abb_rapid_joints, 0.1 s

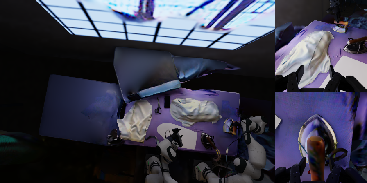R joints -21 51 -7 -70 -4 100 -20, 576 -623 13, -38 0 -93, -8 -100 4, 58. L joints 9 -21 -15 -151 -80 131 115, 468 114 226, 35 -73 -59, -91 -42 -2, 64. Camera 771 601 1493, 5 0 -100, 12 -99 0
T_ROB_R: MoveAbsJ [-20.7,50.8,-7.2,-69.5,-4.2,99.6,-20.0], vmax, fine, tool0;
T_ROB_R: g_MoveTo 57.9;
T_ROB_L: MoveAbsJ [8.5,-21.2,-15.4,-151.0,-80.2,131.1,115.4], vmax, fine, tool0;
T_ROB_L: g_MoveTo 64.0;

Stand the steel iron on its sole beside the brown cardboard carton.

T_ROB_R: MoveAbsJ [-21.0,44.8,-7.1,-74.7,-3.9,99.9,-20.9], vmax, fine, tool0;
T_ROB_R: g_MoveTo 57.5;
T_ROB_L: g_MoveTo 63.9;
